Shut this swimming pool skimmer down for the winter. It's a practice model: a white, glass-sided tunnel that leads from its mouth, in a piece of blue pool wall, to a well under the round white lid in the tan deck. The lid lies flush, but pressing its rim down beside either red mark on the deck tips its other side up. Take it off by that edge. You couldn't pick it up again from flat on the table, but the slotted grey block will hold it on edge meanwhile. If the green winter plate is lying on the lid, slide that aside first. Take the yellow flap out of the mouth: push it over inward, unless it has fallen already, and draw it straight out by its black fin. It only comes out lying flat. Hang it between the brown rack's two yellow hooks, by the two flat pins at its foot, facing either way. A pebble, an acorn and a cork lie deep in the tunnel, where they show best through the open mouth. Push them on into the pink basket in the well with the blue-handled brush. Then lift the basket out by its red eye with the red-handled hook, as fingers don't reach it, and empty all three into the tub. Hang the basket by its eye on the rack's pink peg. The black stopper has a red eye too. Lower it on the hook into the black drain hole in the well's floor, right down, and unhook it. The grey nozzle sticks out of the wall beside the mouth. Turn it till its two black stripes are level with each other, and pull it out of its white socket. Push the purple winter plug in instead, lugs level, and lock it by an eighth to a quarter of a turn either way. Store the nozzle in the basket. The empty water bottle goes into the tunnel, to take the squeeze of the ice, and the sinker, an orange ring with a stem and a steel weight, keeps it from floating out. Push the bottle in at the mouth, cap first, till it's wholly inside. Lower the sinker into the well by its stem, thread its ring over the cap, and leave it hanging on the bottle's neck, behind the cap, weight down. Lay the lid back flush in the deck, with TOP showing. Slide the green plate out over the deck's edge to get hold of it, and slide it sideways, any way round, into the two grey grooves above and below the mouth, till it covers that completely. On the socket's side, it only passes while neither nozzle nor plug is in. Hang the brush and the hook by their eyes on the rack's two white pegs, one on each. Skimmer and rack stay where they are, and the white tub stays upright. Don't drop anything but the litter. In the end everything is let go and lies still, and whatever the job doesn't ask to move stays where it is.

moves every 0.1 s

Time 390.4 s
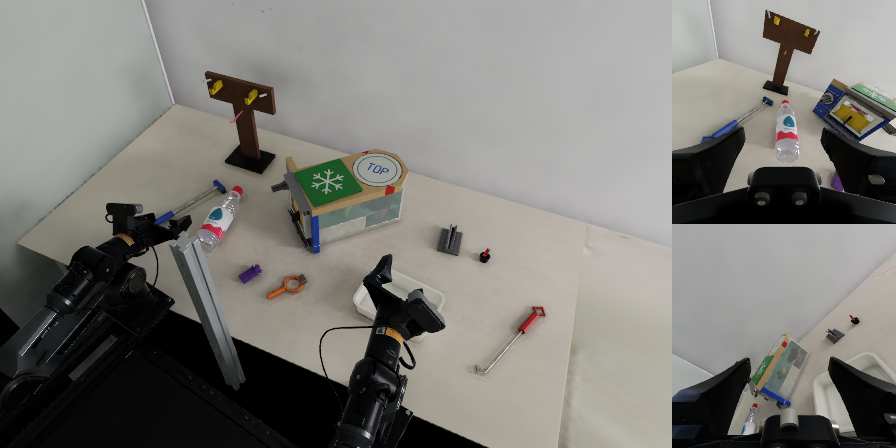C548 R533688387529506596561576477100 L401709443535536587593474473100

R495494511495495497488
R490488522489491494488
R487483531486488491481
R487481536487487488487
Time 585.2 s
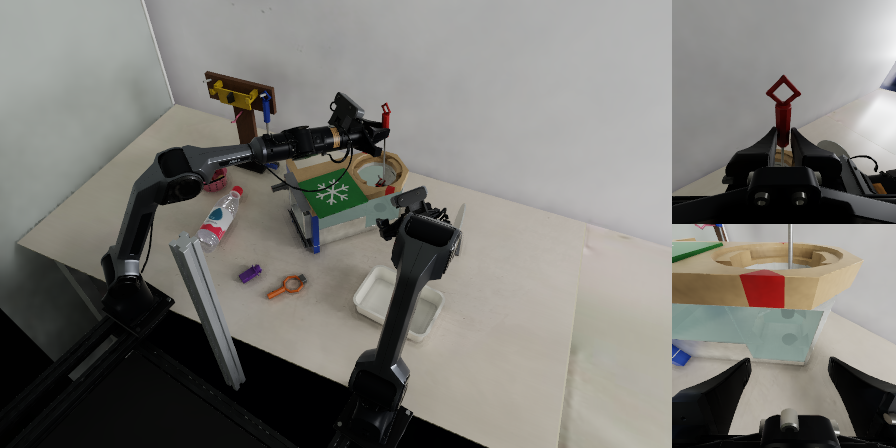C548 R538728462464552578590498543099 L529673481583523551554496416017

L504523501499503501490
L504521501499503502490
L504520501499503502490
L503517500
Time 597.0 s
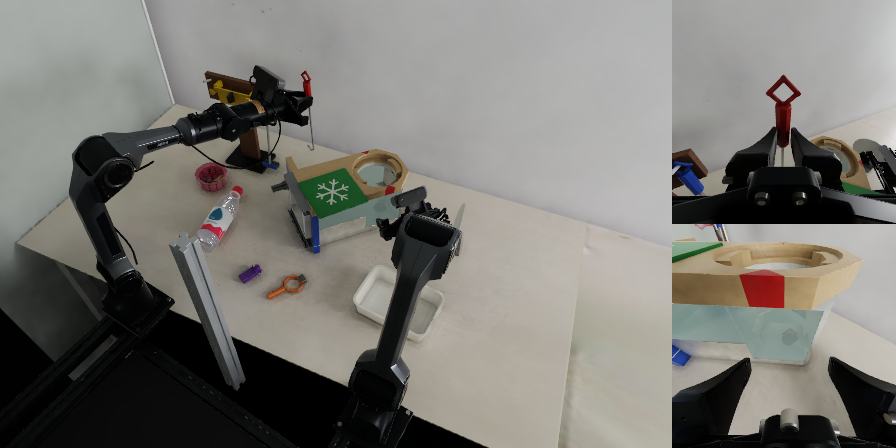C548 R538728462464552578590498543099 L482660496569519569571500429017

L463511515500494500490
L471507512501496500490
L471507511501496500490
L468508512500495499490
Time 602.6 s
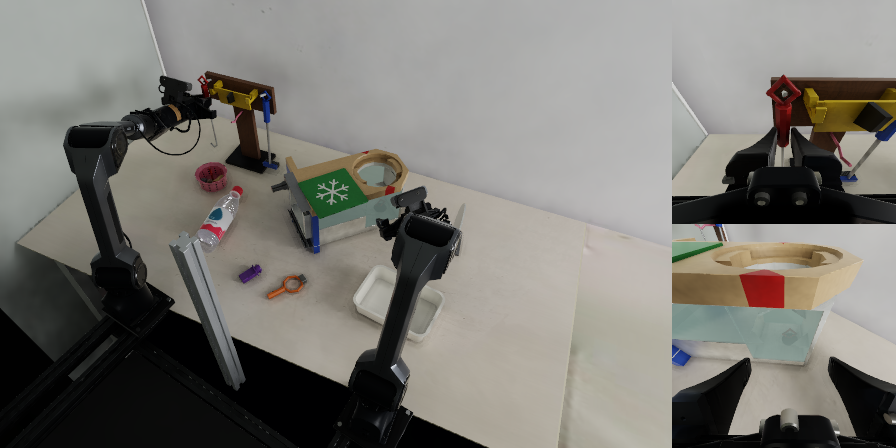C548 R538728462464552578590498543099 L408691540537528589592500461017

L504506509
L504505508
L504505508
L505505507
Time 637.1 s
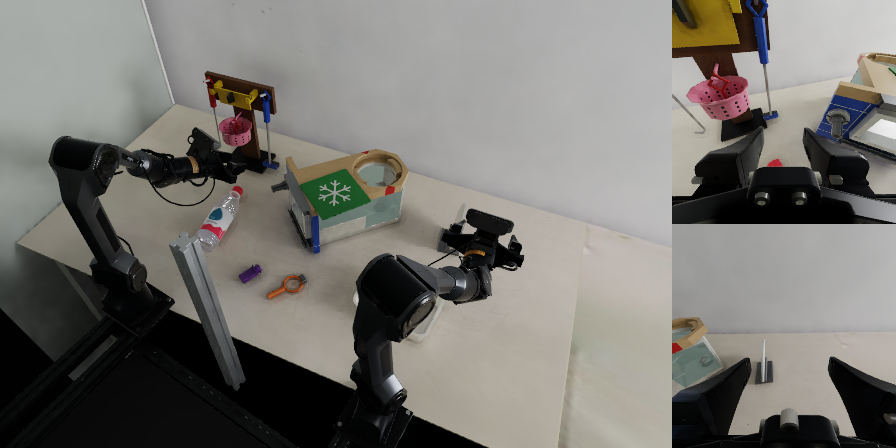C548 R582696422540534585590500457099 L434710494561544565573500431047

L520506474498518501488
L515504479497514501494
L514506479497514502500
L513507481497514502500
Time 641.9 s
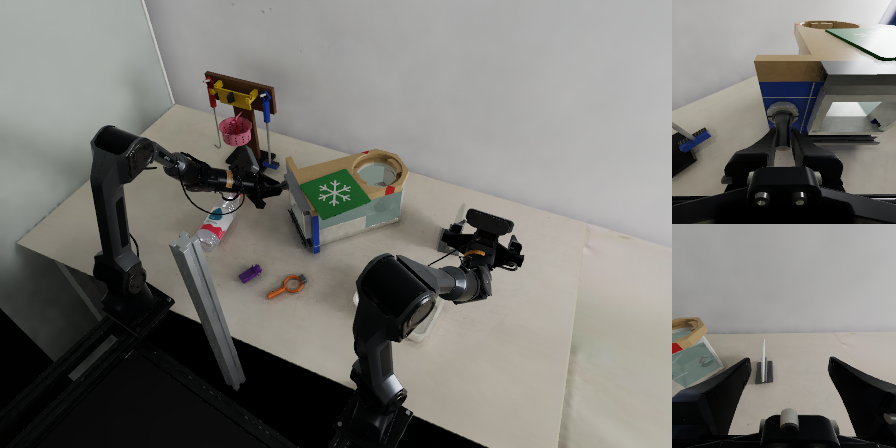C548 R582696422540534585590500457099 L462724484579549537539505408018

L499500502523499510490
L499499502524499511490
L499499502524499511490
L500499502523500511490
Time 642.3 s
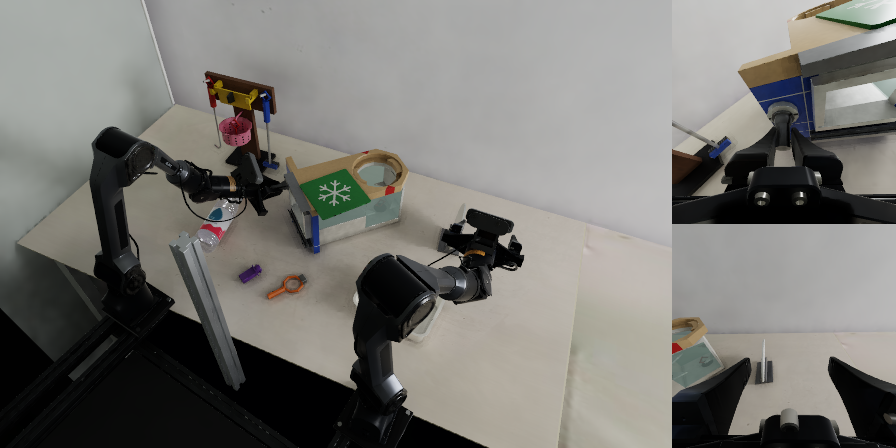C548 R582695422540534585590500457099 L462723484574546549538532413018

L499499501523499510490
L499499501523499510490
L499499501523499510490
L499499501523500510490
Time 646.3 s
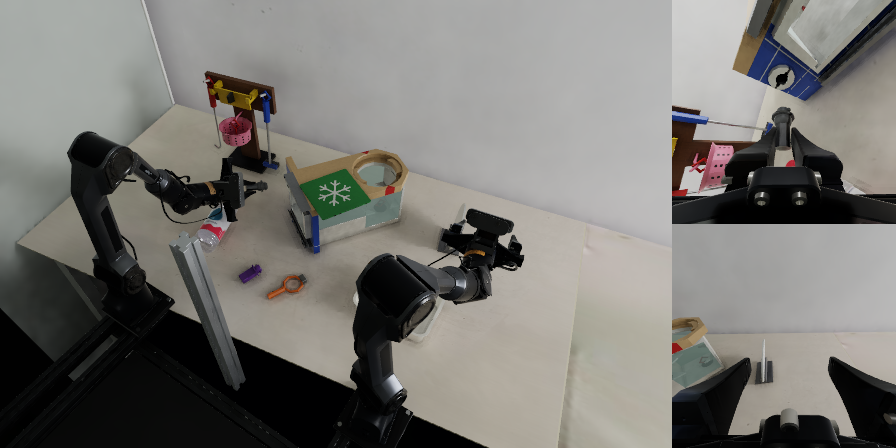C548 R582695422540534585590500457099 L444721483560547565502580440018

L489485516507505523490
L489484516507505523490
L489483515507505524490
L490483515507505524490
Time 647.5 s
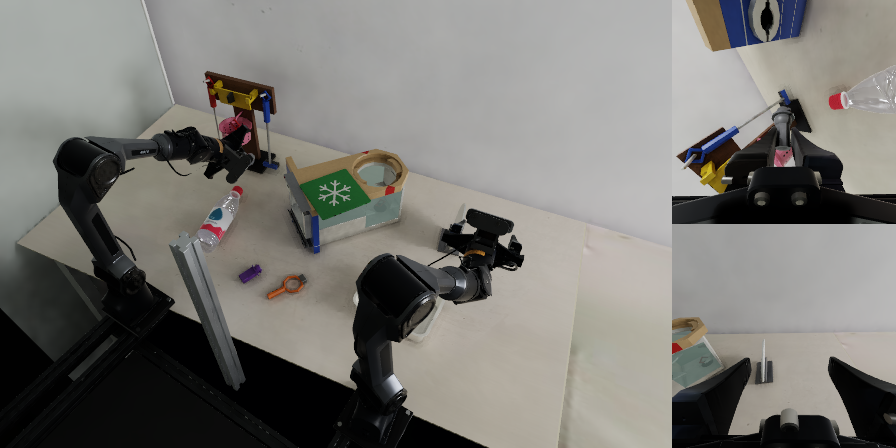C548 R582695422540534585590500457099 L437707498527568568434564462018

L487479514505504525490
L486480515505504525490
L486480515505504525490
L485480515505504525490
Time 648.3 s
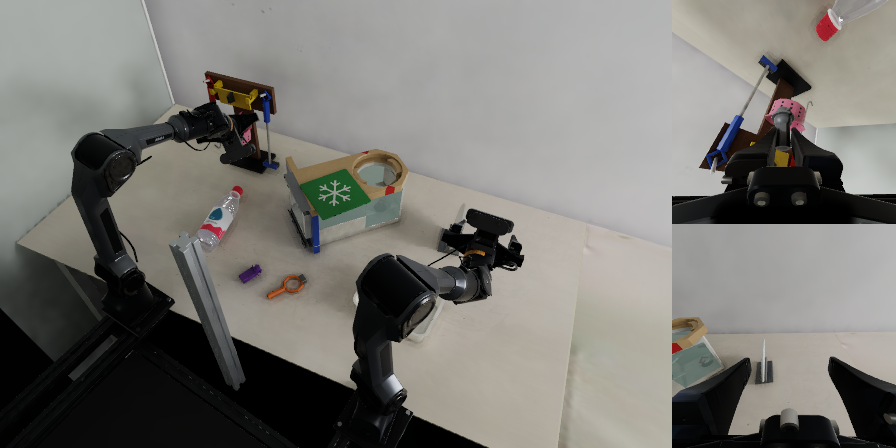C548 R582695422540534585590500457099 L432696508500569573406525476018

L486485516504502521490
L488488512503501516490
L489490510502500513490
L490490509502500512490
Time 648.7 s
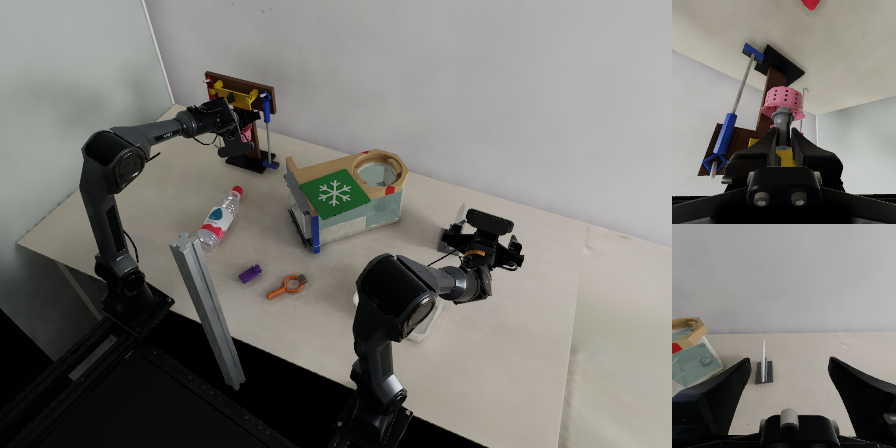C548 R582695422540534585590500457099 L430694513491567574403510479018

L490490509502500512490
L491491507502500510490
L492492504502500507490
L492493502502499504490
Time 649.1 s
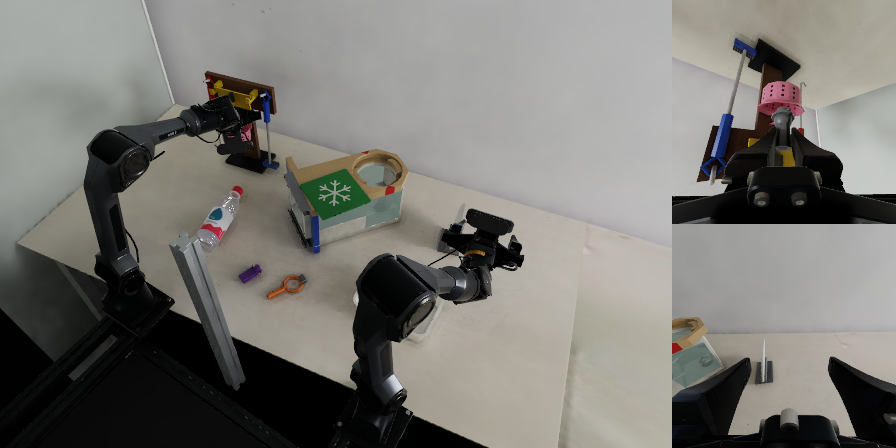C548 R582695422540534585590500457099 L429693514488565575402503481018

L493493501502499503490
L493493501501499503490
L493494501501498503490
L493494501501498503490
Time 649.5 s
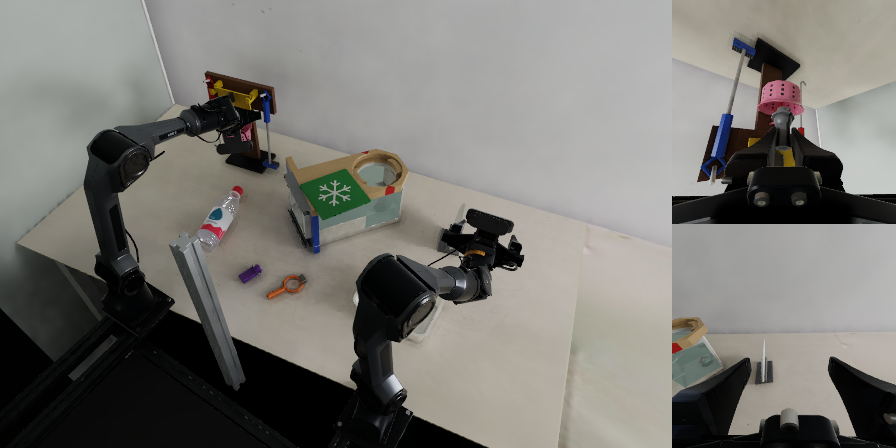C548 R582695422540534585590500457099 L429693515488565575402502482018

L493494501501498502490
L494493501
L494493501
L494493501
L493494500
L493494500
L493494500
L493494500501498502490
L493494500501498502490
L493494500501498502490
L493494500
L493494500
L494494501
L496494501
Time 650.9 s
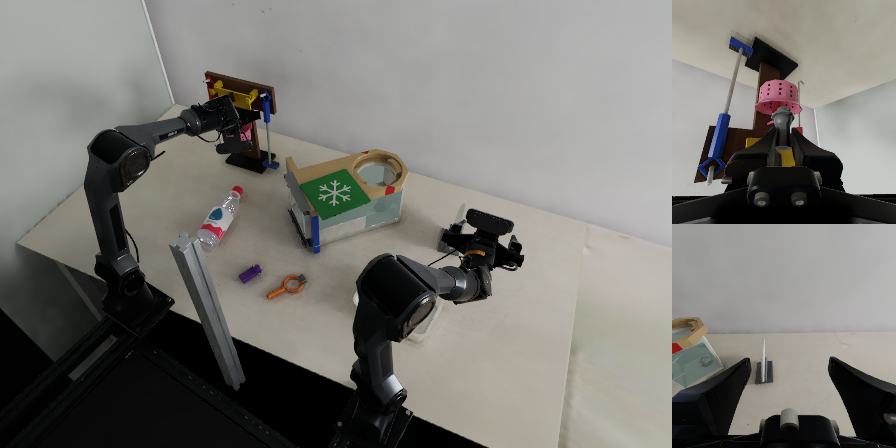C548 R582695422540534585590500457099 L428693515486565575402501481018

L498495501
L498496501
L498496501
L499497500
L499497500
L498502505500500501490
L498507510500500502490
L498511513499500503490
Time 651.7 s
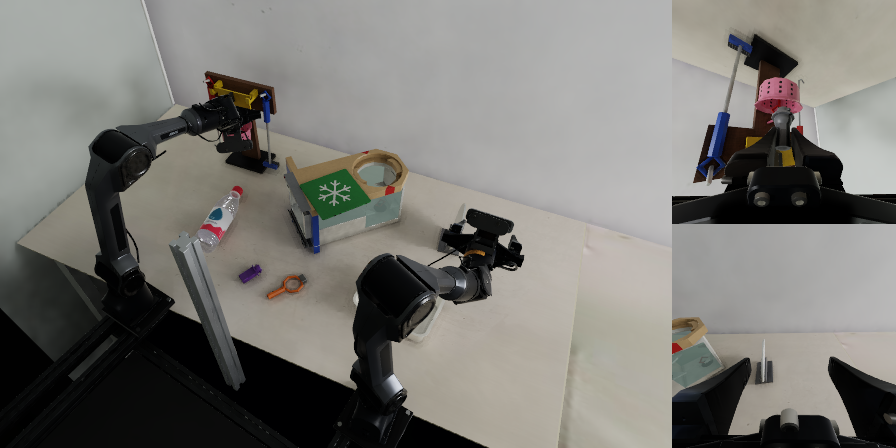C548 R582695422540534585590500457099 L428693516485565575402500481018

L498515515498500503490
L498514514499500503490
L498513512
L499511510
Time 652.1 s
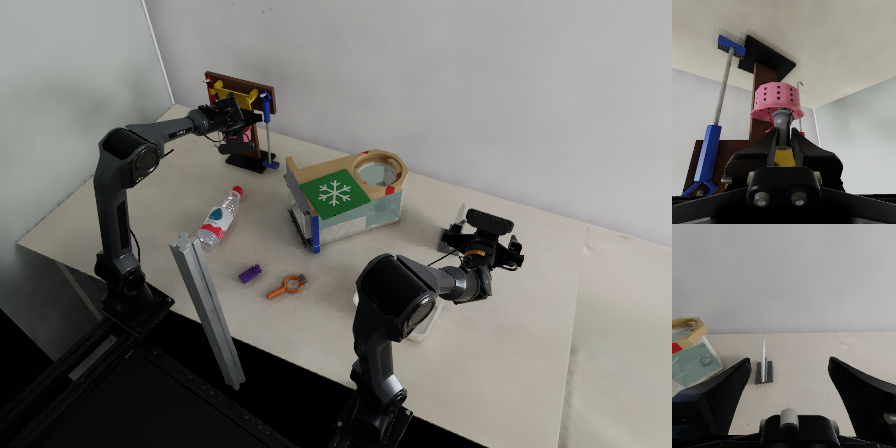C548 R582695422540534585590500457099 L428698519482565574402496480018

L500510508
L500510508
L500510507
L500508505
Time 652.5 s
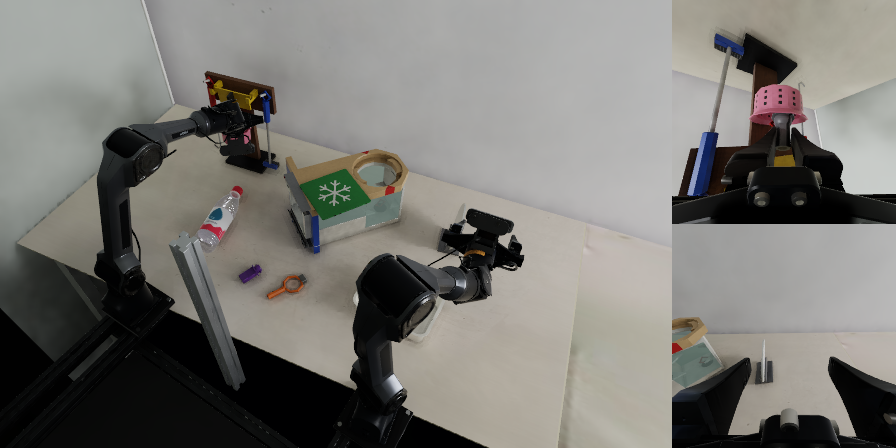C548 R582695422540534585590500457099 L428700521482565574402495481018

L500508504
L500510504
L499509503
L499510502
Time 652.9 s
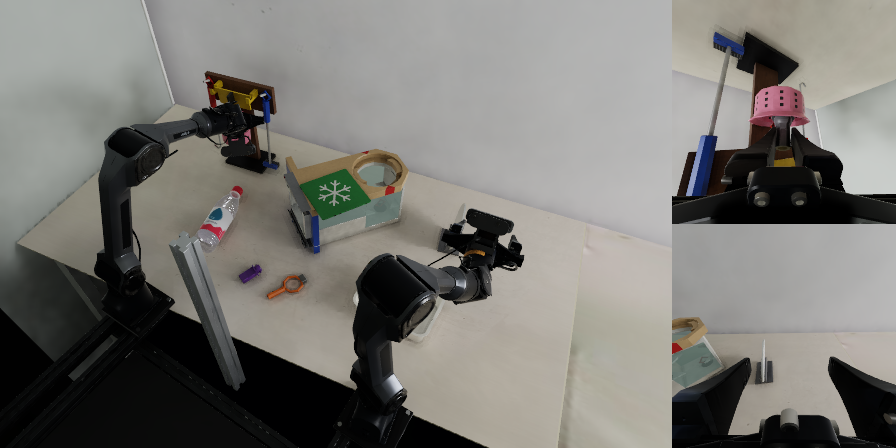C548 R582695422540534585590500457099 L428702522482565574402496480018

L498512501
L499511501
L499509501
L500507501
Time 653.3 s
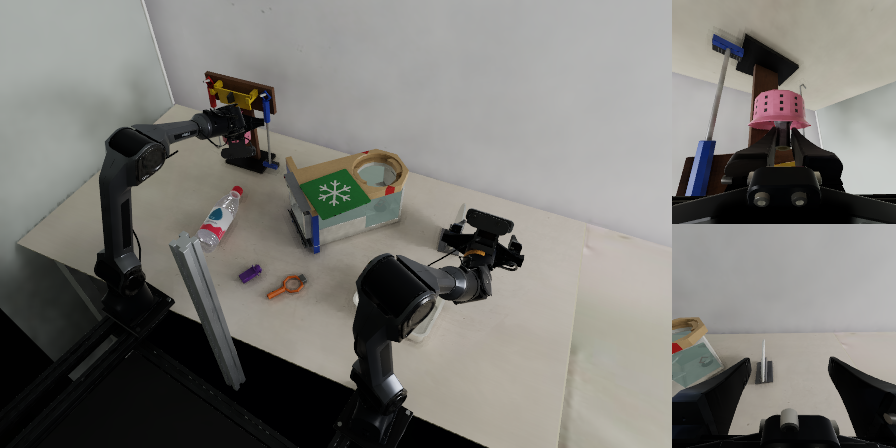C548 R582695422540534585590500457099 L428703522483565574402496481018

L499506501
L499506501499500500514
L499506501499500500512
L499505501499500500508
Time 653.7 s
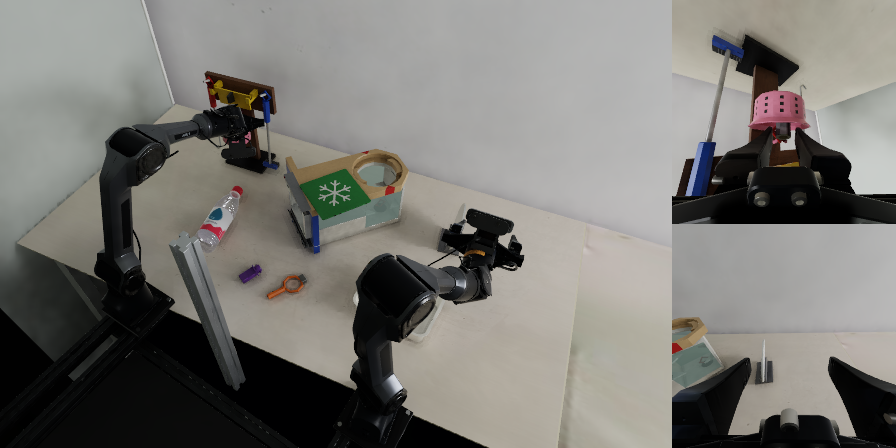C548 R582695422540534585590500457099 L428703522483565574402496481028

L499504501
L499504501
L498504501
L499504501
L499504501
L499504501
L499504501
L499504501
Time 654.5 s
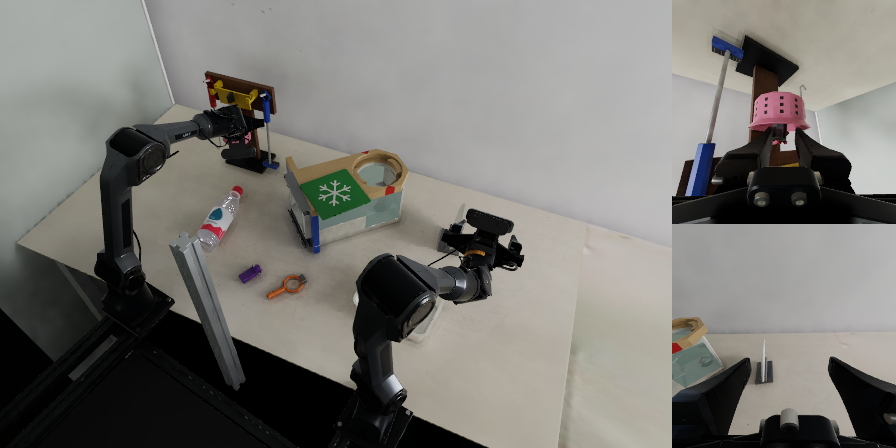C548 R582695422540534585590500457099 L428704522482565574402496481028

L499503501
L499502501
L499502501
L499502500
hold
L500502500
hold
L500502500
hold
L500502500
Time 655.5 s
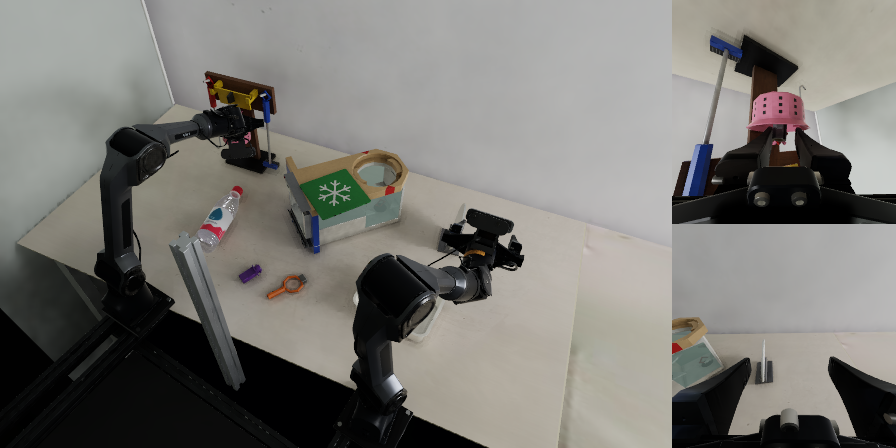C548 R582695422540534585590500457099 L427704522482565574402496480028

hold
hold
hold
L503490489
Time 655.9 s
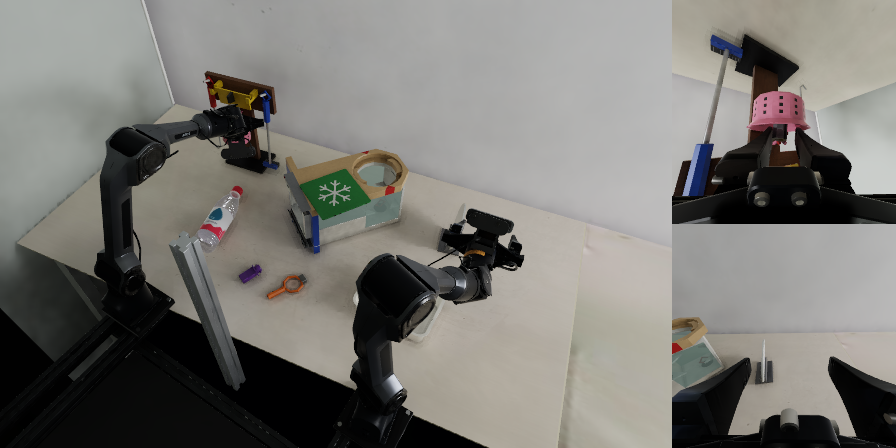C548 R582695422540534585590500457099 L427704522483565574402496481028

L506478478
L506467464499498498500
L508460453499496496500
L502471453498490492510
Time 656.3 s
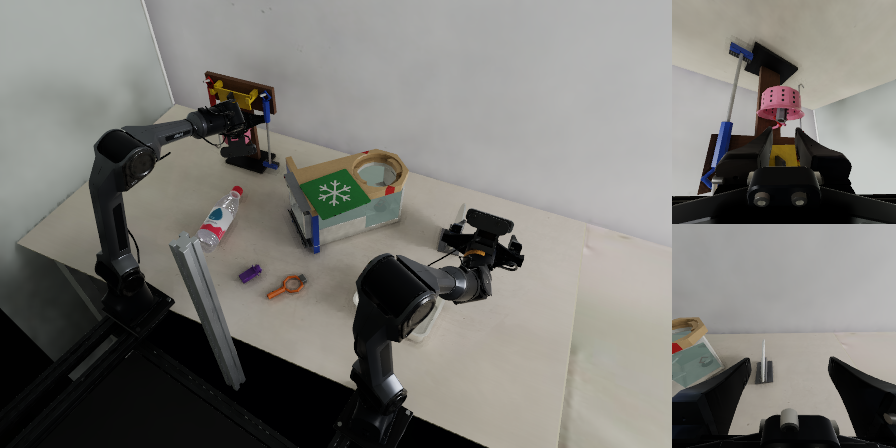C548 R582695422540534585590500457099 L430694512484566574402499479030

L497485458498484489510
L492498465497480486511
L490504470498479485507
L490507473498479484508
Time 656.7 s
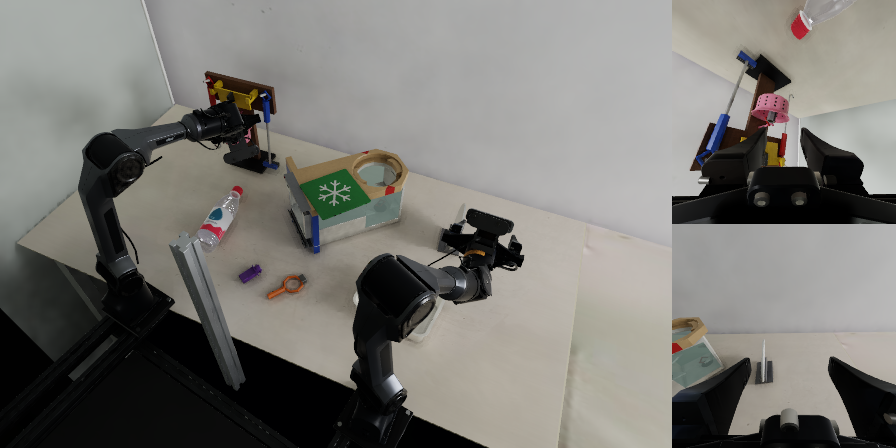C548 R582695422540534585590500457099 L428693502479570568409512460044

L491507474498479484506
L491508475498479484508
L491509475499479484506
L492509476499479485508
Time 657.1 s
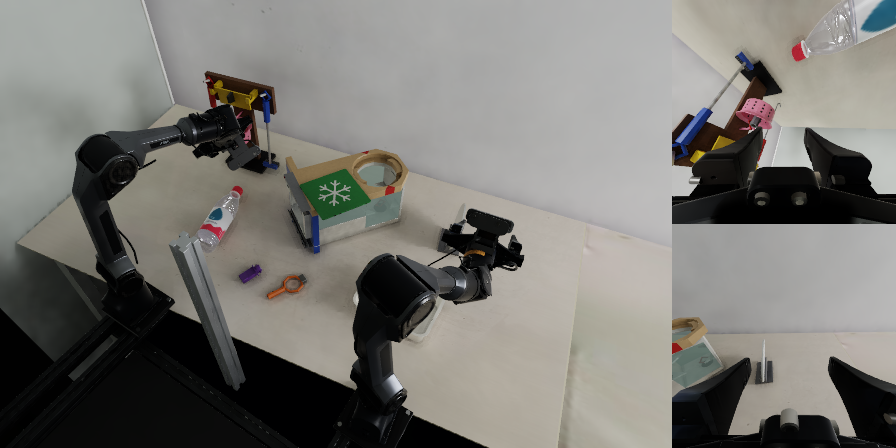C548 R582695422540534585590500457099 L425697495476574562424526440055

L492509476499478485505
L492509477499478485507
L492510477499478485505
L493510477499479485508
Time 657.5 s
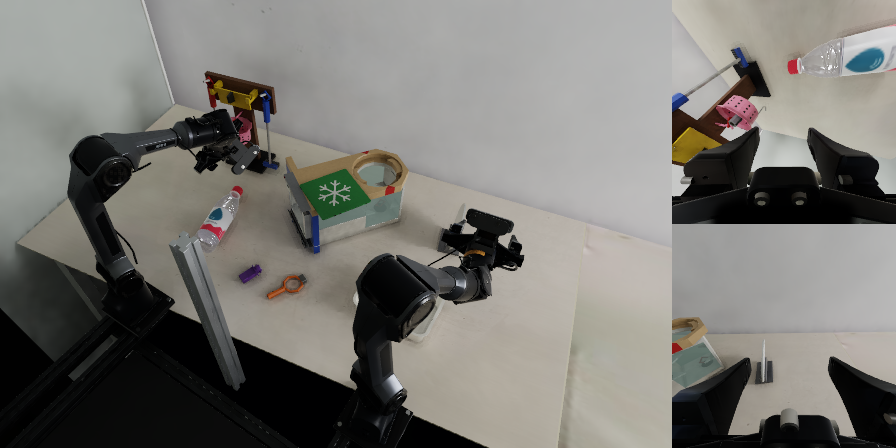C548 R582695422540534585590500457099 L423700489474579556445536424064

L493510476498479485506
L493510477498478485508
L493510477499478485505
L493510478499477485507
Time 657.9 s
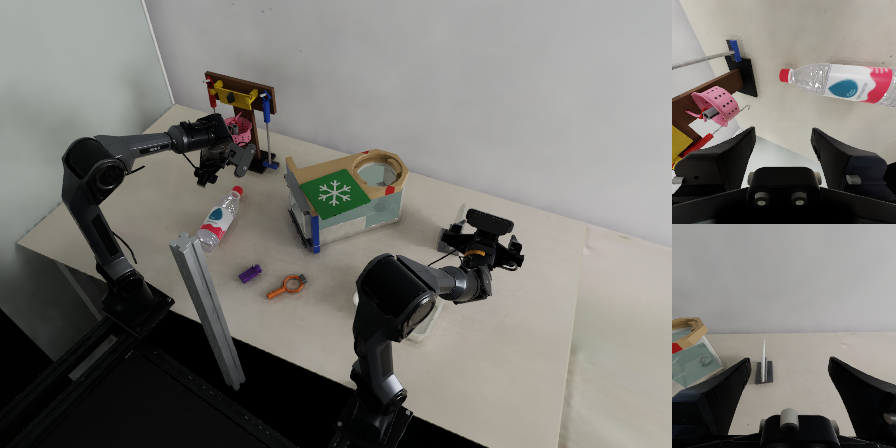C548 R582695422540534585590500457099 L421704482475583549470542414073

L493510478499478485506
L494510479499478485508
L495510479499478485505
L495510480499478484507
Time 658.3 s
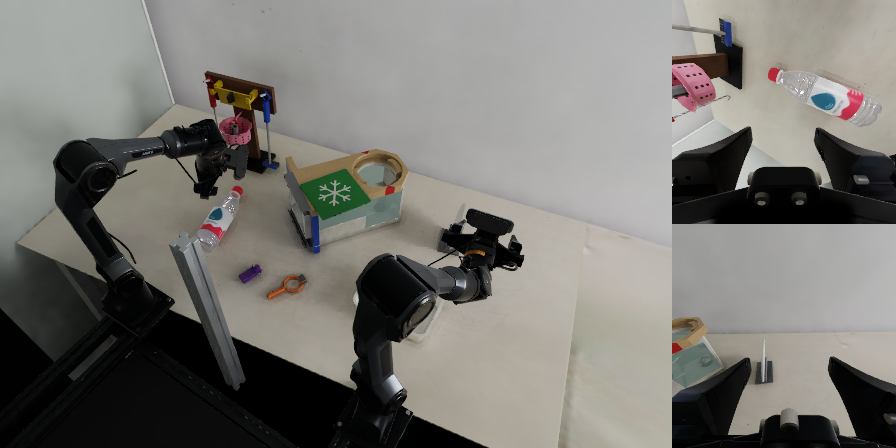C548 R582695422540534585590500457099 L418708475476588542498543410083

L496509480500478484506
L497509480500478484508
L498509480500477485505
L498509481499477485500
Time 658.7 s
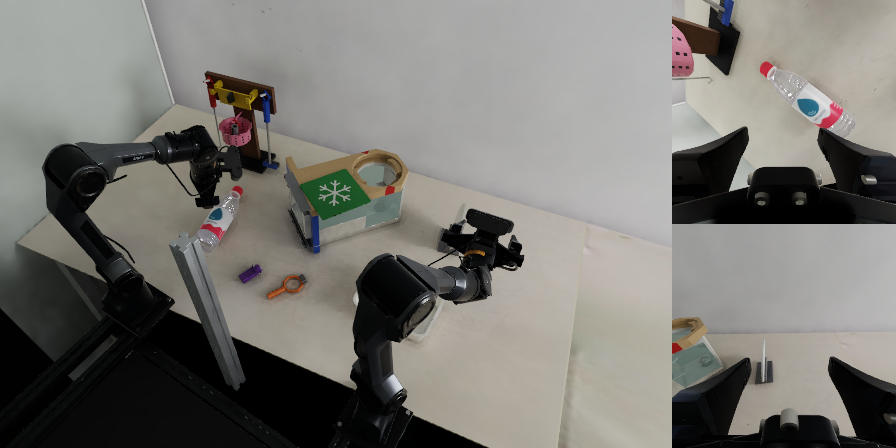C548 R582695422540534585590500457099 L416712468480591536526541412091

L498509481499477485500
L499509481499478485500
L499508481499478485500
L499508481500478485500
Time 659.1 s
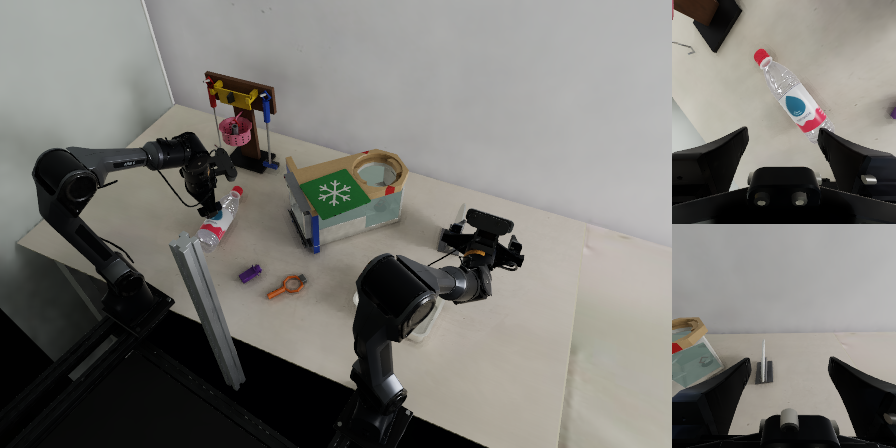C548 R582695422540534585590500457099 L415716462485594531552534422091

L499508481500477485500
L500508481499477485500
L500508482499477485500
L500508482499478485500
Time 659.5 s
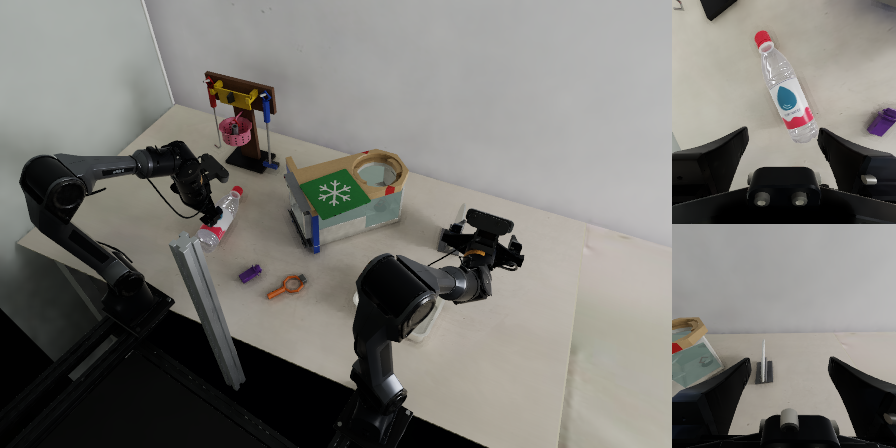C548 R582695422540534585590500457099 L414719456492596528574525437091

L500508482499478485500
L501504488500485489500
L501503490500486490500
L501503490500486491500
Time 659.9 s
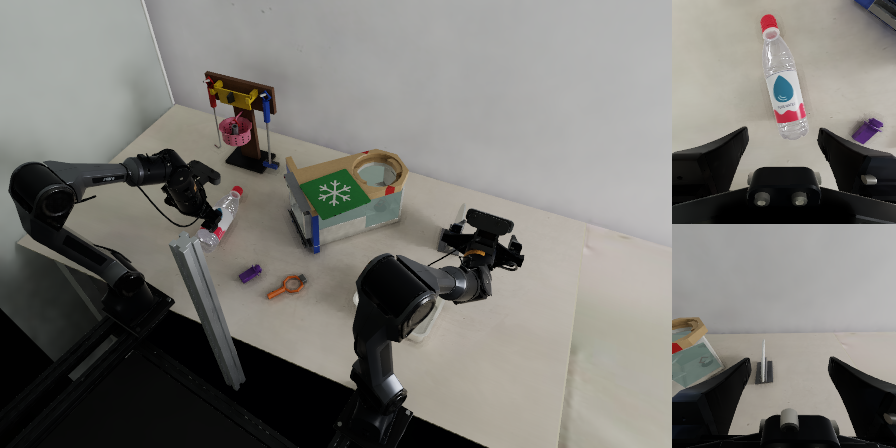C548 R582695422540534585590500457099 L413721451498596526586515451091

L501504490499486491500
L502502493499490493500
L502502494500491493500
L501502493500491493500
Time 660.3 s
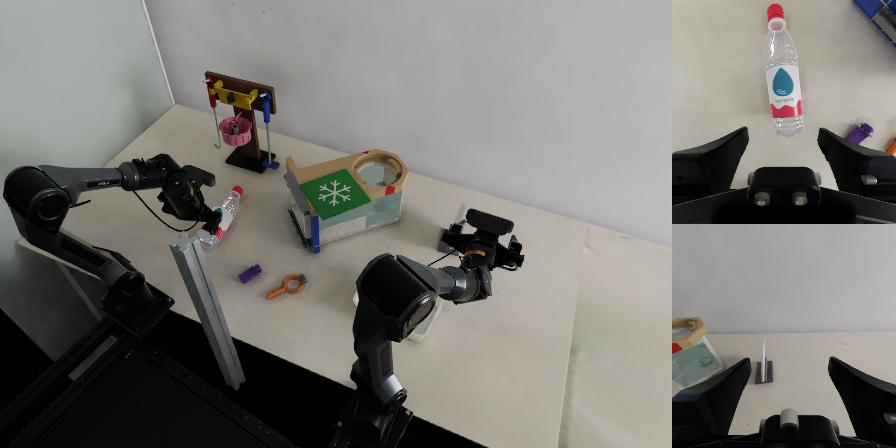C548 R582695422540534585590500457099 L413723449501597525592509461091

L501502492500489493500
L501502492500489493500
L501501494500491494500
L502500497500494495500
